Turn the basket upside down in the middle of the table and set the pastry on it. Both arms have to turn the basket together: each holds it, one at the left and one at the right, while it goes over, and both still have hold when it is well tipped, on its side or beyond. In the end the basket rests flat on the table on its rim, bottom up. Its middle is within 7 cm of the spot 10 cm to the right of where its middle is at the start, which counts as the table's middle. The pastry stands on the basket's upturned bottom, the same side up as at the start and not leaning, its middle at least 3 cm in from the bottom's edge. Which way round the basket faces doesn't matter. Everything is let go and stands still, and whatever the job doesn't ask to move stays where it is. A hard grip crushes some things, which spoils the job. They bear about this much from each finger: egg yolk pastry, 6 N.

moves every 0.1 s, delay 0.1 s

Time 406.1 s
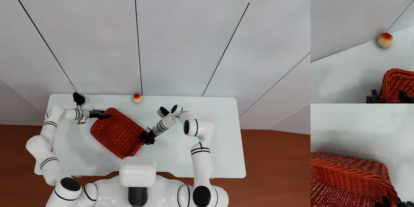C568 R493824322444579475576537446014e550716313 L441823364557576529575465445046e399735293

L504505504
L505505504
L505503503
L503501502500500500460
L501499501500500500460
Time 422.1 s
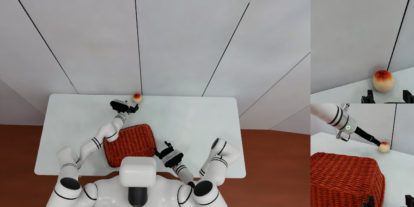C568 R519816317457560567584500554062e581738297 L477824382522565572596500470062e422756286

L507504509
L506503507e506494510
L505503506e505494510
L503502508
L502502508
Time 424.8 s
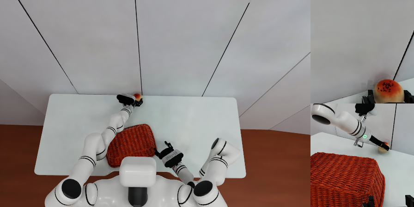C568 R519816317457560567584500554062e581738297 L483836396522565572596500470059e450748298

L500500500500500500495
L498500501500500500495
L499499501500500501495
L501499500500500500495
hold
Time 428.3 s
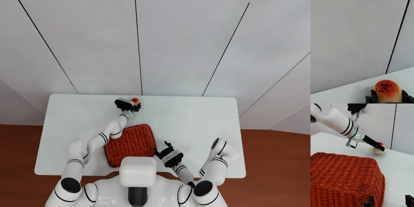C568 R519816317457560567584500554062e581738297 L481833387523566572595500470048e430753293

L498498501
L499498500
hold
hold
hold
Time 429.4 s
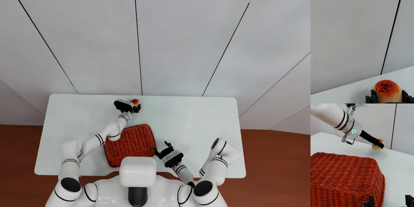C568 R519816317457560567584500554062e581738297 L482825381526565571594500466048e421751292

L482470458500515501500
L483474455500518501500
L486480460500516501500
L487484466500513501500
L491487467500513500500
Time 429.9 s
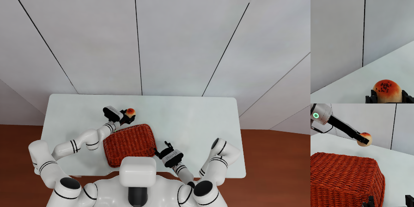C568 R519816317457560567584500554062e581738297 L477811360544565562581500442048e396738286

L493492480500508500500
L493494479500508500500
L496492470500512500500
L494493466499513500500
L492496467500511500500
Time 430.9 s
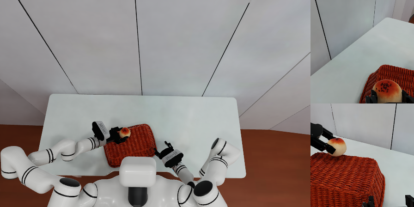C568 R519816317457560567584500554062e581738297 L471807331563565542556500417048e381721275

L498506483
L499505487
L500504490
L500503494
L501504498
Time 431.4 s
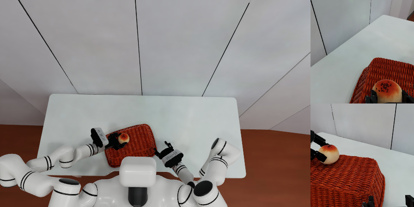C568 R519816317457560567584500554062e581738297 L470809324563566542556500417048e379723269

L502505500
L502506500
L501505500
L501504500
L502504500
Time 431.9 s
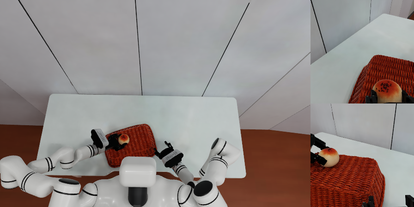C568 R519816317457560567584500554062e581738297 L469812324563565542556500417048e380725268

L502502499
L502501499
hold
hold
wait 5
L500500500500501500514
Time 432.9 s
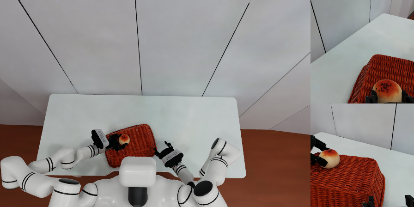C568 R519816317457560567584500554062e581738297 L470813324563565542556500417048e380726268

L500500500500501500513
L499499501500500501509
hold
hold
hold
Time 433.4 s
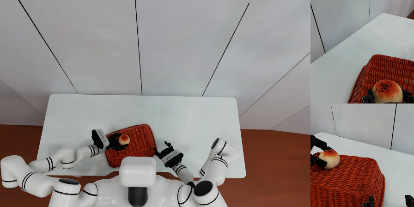C568 R519816317457560567584500554062e581738297 L470813324563565542555500417061e380726269

hold
L500494500
L500487500
L498479499
L496474499
L485470498
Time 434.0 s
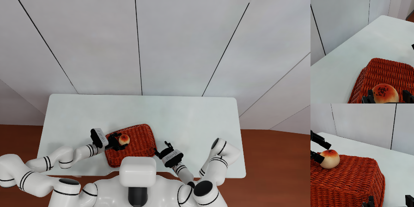C568 R519816317457560567584500554062e581738297 L470807323563566541555499417061e378720269

L475468497
L471479498
L477490498
L482496498
L486496499
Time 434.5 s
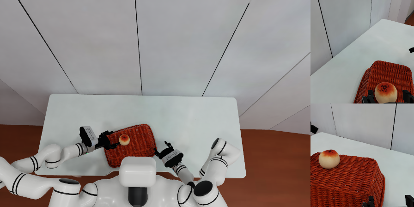C568 R519816317457560567584500554062e581738297 L461796322563566541555500416061e375706265

L488497499
L491498500
L492498499
L492498500
L492498500
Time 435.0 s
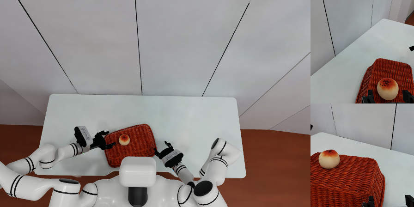C568 R519816317457560567584500554062e581738297 L455795321563566541555500416061e375702262

L493498500
L496499500
hold
hold
hold
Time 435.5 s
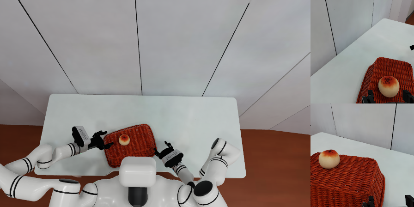C568 R519816317457560567584500554062e581738297 L453794321563566541555500417061e375701261

hold
hold
hold
hold
hold
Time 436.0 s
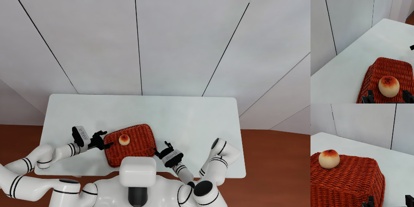C568 R519816317457560567584500554062e581738297 L453794321563566542555500417061e375701261

hold
hold
hold
hold
hold
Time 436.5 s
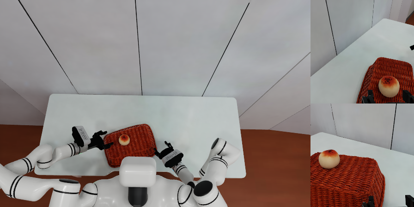C568 R519816317457560567584500554062e581738297 L453794321563566542555500417061e375701261

done
